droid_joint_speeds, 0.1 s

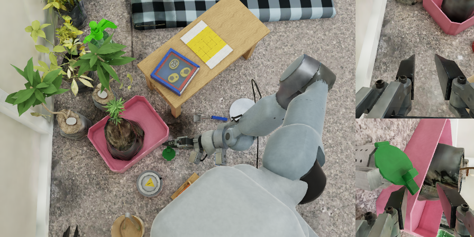R joints -28 38 -86 86 -35 -16 35, 307 -109 88, 58 66 -47, 31 36 88, 37. L joints 48 10 55 -119 -56 -19 -6, 271 314 250, 58 -41 -71, -58 -82 0, 23. Camera 96 18 1436, 19 -16 -97, -65 -76 0

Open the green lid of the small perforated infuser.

[-0.13, -0.08, 0.12, 0.25, -0.13, -0.17, -0.13, 0.63, 0.00, 0.00, 0.00, 0.00, 0.00, 0.00, 0.00, 0.77]
